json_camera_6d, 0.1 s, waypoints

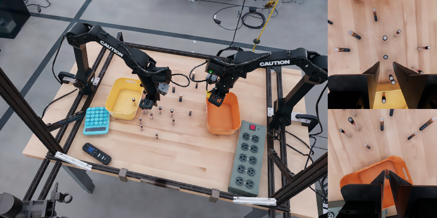R 228 -56 1096, -21 45 87, 47 -73 49, 9. L -31 -33 1112, 26 60 76, -32 79 -52, 30. Camera 993, 0 -56 -83
{"right": {"position": [0.228, -0.056, 1.096], "rotation": [-0.857, -0.511, 0.060, 0.471, -0.732, 0.492], "gripper": 0.009}, "left": {"position": [-0.031, -0.033, 1.112], "rotation": [0.911, 0.111, -0.397, -0.322, 0.793, -0.517], "gripper": 0.030}}

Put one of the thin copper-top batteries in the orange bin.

{"right": {"position": [0.229, -0.047, 1.107], "rotation": [-0.858, -0.511, 0.055, 0.467, -0.730, 0.498], "gripper": 0.000}, "left": {"position": [-0.026, -0.028, 1.113], "rotation": [0.910, 0.113, -0.399, -0.324, 0.794, -0.515], "gripper": 0.030}}
